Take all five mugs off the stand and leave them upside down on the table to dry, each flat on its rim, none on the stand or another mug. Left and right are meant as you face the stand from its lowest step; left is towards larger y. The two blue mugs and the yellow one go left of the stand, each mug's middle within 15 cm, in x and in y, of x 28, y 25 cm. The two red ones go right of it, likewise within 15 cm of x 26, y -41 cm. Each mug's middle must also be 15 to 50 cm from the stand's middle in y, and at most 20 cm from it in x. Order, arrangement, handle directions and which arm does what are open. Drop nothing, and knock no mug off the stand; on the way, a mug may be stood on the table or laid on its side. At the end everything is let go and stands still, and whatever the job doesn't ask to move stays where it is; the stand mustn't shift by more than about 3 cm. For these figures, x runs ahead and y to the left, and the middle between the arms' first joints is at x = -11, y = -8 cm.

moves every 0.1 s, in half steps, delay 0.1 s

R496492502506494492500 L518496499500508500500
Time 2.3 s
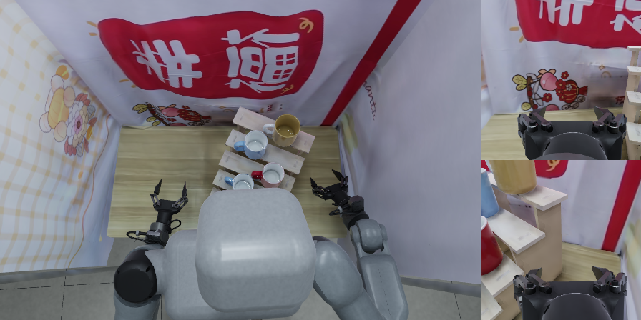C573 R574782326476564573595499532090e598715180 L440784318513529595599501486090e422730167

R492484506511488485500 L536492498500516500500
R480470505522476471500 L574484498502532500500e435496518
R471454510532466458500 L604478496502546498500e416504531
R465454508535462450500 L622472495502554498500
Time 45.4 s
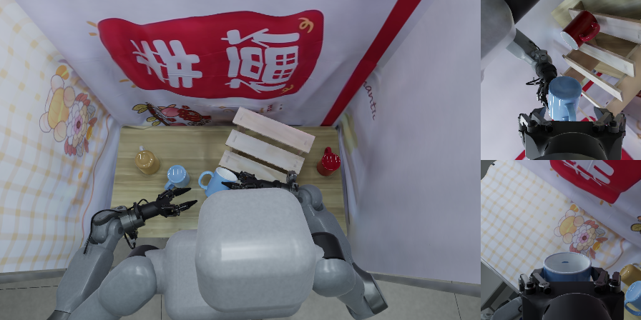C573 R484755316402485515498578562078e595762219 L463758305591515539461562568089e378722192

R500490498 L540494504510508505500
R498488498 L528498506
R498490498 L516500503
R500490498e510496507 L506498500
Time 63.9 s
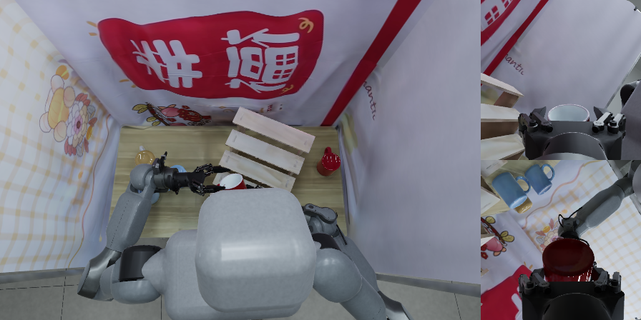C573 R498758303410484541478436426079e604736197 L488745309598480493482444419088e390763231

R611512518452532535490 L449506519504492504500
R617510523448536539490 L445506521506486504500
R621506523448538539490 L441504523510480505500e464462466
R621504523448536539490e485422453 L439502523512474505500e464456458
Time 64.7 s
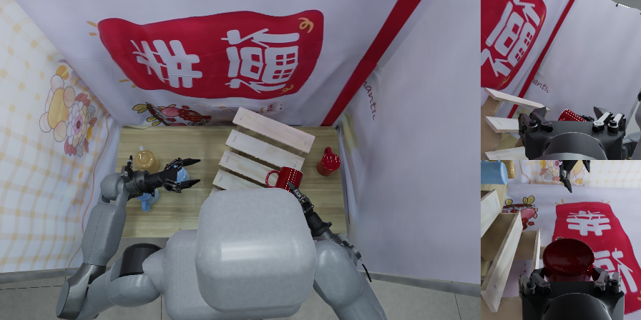C573 R544761312454494588513401501079e596708178 L465743318597483520511459410088e384753216

R613496520450534537490 L433498524518466507500e509480444
R613494518450532537490 L430500526518466507500
R595510515454532541490e527406520 L430498526518466507500
R577528516456532542490 L430500526516464509500
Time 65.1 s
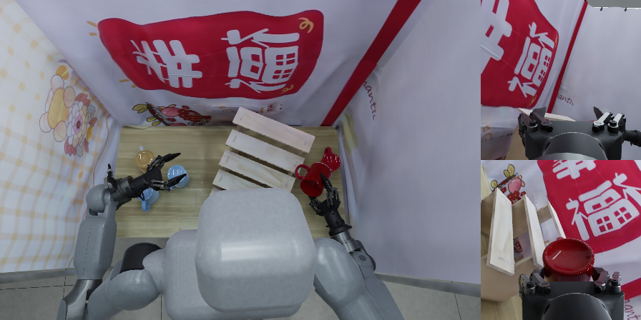C573 R569764316479522595553420530079e598692178 L450742324589482543537474411088e389751205

R549566515459532548490 L430496526515464513500
R529586516467534550490 L431496524513466513500
R513608515469536554490 L431496524513466513500
R509610517469538554490 L431498524513466513500
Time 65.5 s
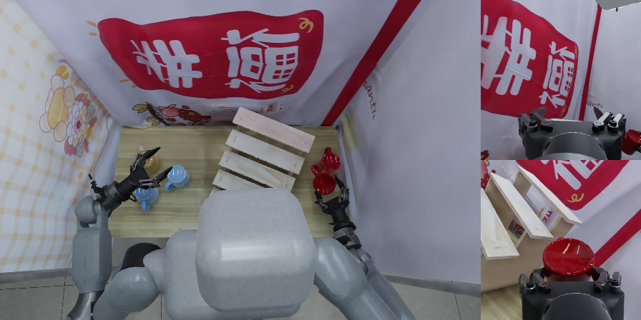C573 R576783318493544590585456528079e605695183 L437741329577483561560487421088e395751198

R509610519469538554490 L433496524513466513500e524498473
R511608521471538554490e503596514 L435496522513468513500e521498477
R511600521478532543490e495596514 L449500517509474513500
R511592521484526533490 L457500516508478508500
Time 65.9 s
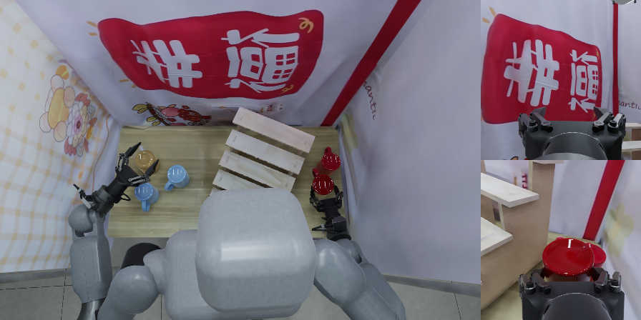C573 R579804320497560580599490511079e607709187 L426740333566483573574498433088e399752194

R507576514493514518490 L471500510506486506500
R503560512500504506490 L480502507502492504500
R500542508 L488502505
R502528506 L492504504
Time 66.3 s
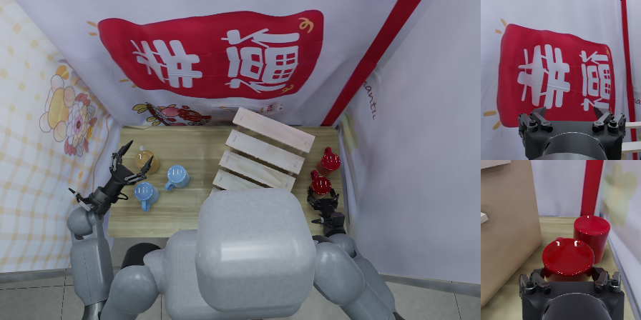C573 R580818322497563578600499505079e607720189 L423739335562482577578502438088e402753193

R502514506 L494506502
R502510502 L494506502
R502510498 L494506502
R502508496 L494506502
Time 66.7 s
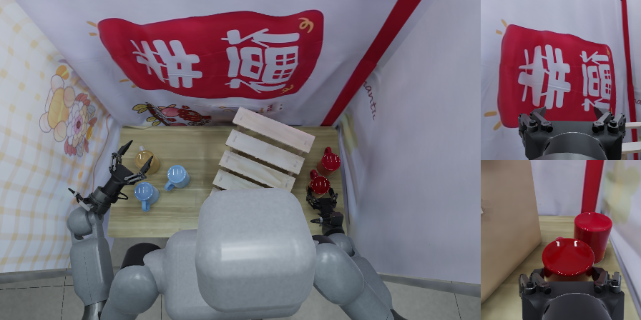C573 R579819323497561579600499505079e606723190 L423739335562482577578502438088e402753193

R502508494 L494506502
R502508494 L496504502
R502508494
R502508494
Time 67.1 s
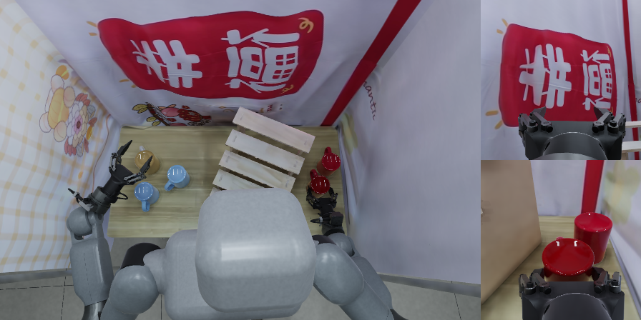C573 R579819323497561579600499505079e606723190 L422740335561482577579502438088e402753193

R502508494
R502508494
R502508494
R502508494
R502508494
R502508494
R502508494
R502506494498502500514
R502504494498502500511
R502500496500500500509
R502496500
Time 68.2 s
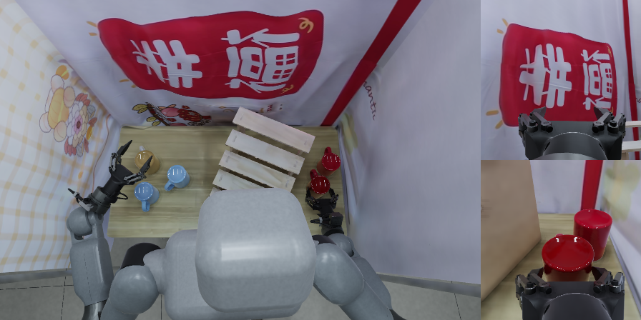C573 R579820322497562578600499505088e606723190 L422740335561482577579502438088e402753193

R502486496
R502476492
R507448484
R511426477
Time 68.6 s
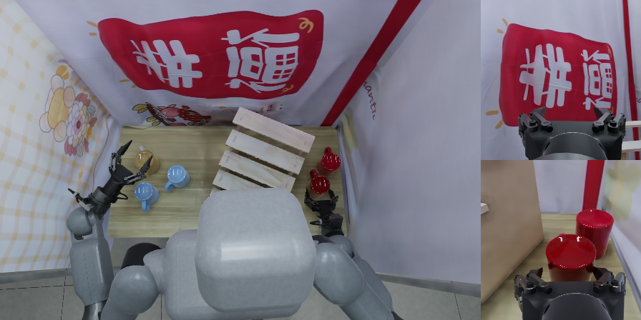C573 R578817320496563578600500505088e606718188 L422740335561482577579502438088e402753193

R510414471
R512410469
R512406473
R511406477
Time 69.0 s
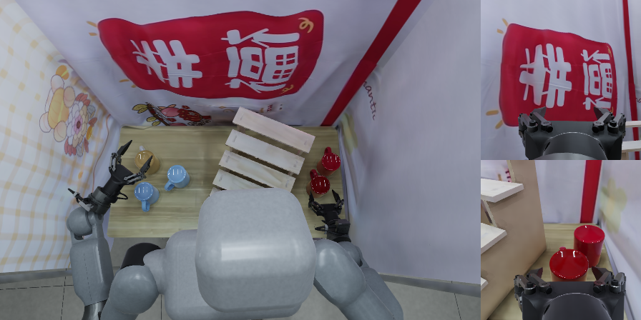C573 R579800313496562578600501505088e604702182 L422740335561482577579502438088e402753193

R509428486
R508450492
R508472498
R508484502e488494491
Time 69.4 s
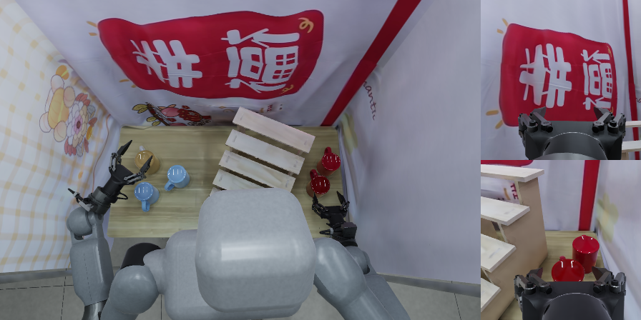C573 R579791310496563578600500505088e600691179 L422740335561482577579502438088e402753193

R508490504e492502494
R508490508
R505490510
R506490508
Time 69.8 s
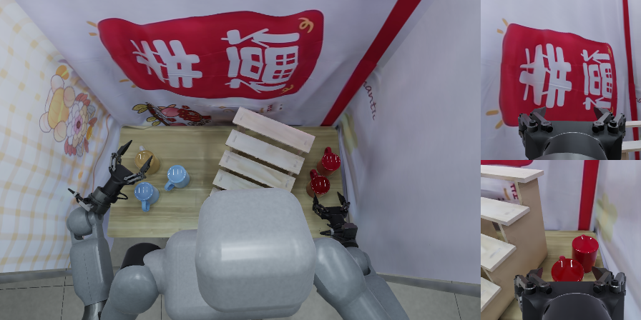C573 R579791310496563578600500505088e599691178 L422740335561482577579502438088e402753193

R506490508
R506490508
R506490508
R506490508
R506490508
R504492506
R502496504
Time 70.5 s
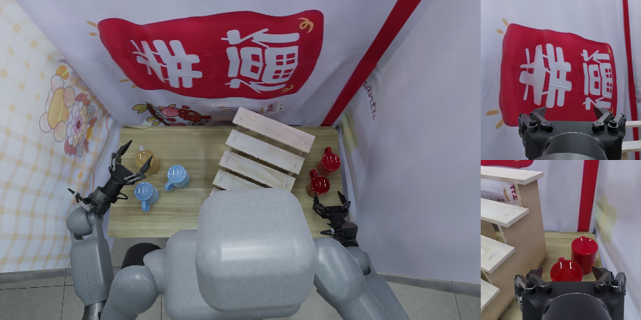C573 R580790311497562578600500505088e599691178 L422740335561482577579502438088e402753193

hold
hold
hold
hold
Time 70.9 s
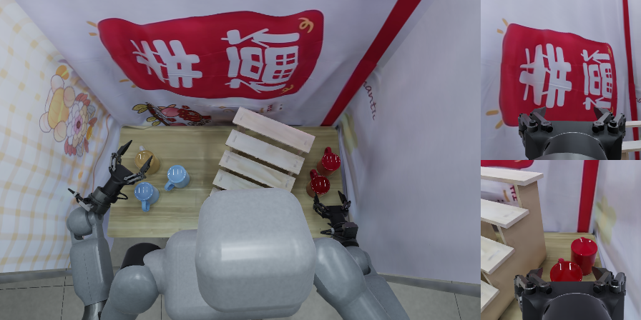C573 R580790311497562578600499505088e599691178 L422740335561483577579502438088e402753193

hold
hold
hold
hold
